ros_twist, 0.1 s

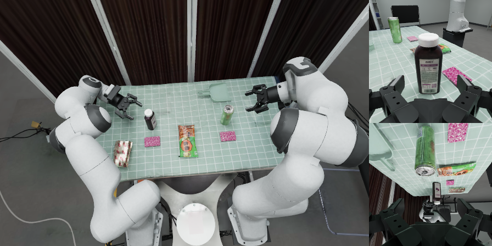R 475 -292 244, 13 81 -57, -99 16 1, 85. L 537 281 115, -46 -82 -34, -87 49 0, 85. Camera -102 48 1158, 47 -2 -88, -7 -100 -1

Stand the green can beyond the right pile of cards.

finished: true
